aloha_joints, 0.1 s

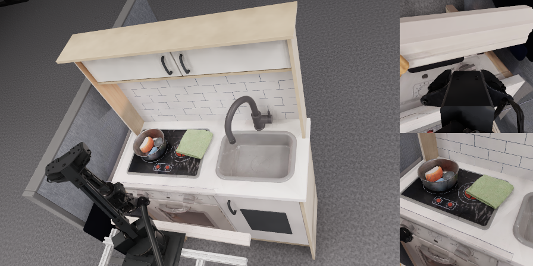R joints 46 16 72 -169 28 38, 154 137 -24, 43 30 -85, -1 94 33, 51. Camera -183 -507 896, 51 41 -76, 25 -91 -32
[0.796, 0.280, 1.248, -2.946, 0.484, 0.668, 0.98]

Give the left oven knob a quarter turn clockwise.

[0.941, 0.028, 1.206, -2.215, 0.216, 0.020, 1.00]
